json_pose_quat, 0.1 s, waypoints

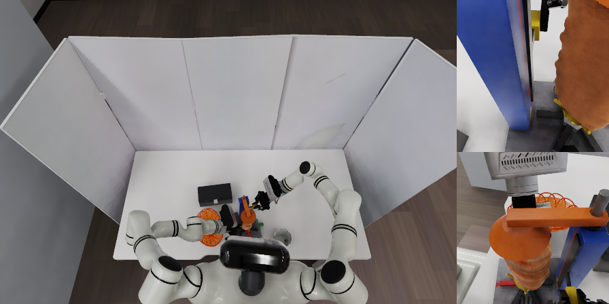R 355 -50 133, -17 60 -78, 96 27 0, 12. L 281 37 31, 24 -49 -84, -93 -36 -5, 0. Camera -84 42 1311, 52 3 -85, 2 -100 -2
{"right": {"position": [0.355, -0.050, 0.133], "rotation": [0.266, -0.569, -0.752, -0.201], "gripper": 0.012}, "left": {"position": [0.281, 0.037, 0.031], "rotation": [0.141, 0.787, -0.547, 0.249], "gripper": 0.000}}

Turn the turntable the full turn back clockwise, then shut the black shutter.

{"right": {"position": [0.354, -0.046, 0.133], "rotation": [0.261, -0.575, -0.750, -0.198], "gripper": 0.000}, "left": {"position": [0.277, 0.039, 0.037], "rotation": [0.145, 0.791, -0.540, 0.247]}}
